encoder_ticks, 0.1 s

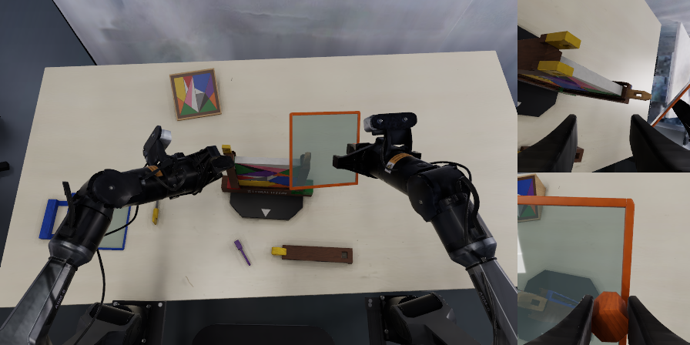R joints 16 67 -56 6 42 10, 304 -190 270, 63 24 -74, 12 -97 -21, 22. L joints -13 71 -53 -54 46 -10, 271 77 279, 41 -69 -59, 16 -59 79, 34. Camera 7 6 907, 37 0 -93, -3 -100 -1
2235,2815,1407,2120,2529,2165,22,1906,2851,1448,1434,2576,1931,34

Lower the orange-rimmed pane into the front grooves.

2323,2774,1438,2094,2450,2010,0,1906,2851,1448,1434,2576,1931,35
